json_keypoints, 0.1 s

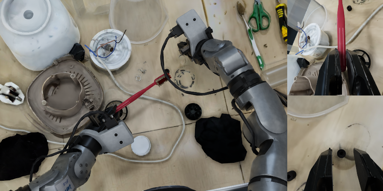R 421 -118 30, 50 26 -83, 44 -90 -1, 27. L 264 72 96, 67 -52 -53, -73 -38 -57, 10. Camera 113 30 964, 20 -3 -98, -14 -99 0
{"right": {"points": [360.3, -149.1, 128.9, 410.3, -97.0, 30.2, 430.9, -139.1, 29.6]}, "left": {"points": [183.7, 134.8, 159.3, 253.5, 66.7, 87.7, 275.2, 77.8, 104.5]}}

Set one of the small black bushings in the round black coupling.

{"right": {"points": [361.6, -148.3, 124.3, 410.9, -96.1, 25.2, 432.4, -139.2, 24.9]}, "left": {"points": [183.7, 134.7, 159.4, 257.0, 68.5, 90.5, 271.7, 76.1, 101.8]}}
